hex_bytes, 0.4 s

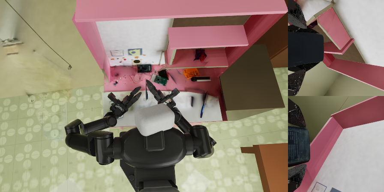R 19 1055 431, -65 -50 57, -5 77 63, 84. L -10 1085 390, 72 -45 53, 4 -73 -68, 92. Camera 1345, 0 95 30, 100 0 0

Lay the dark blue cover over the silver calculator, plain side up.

7F98047FE7FF7FA80820F8047DC81385585D7B7000
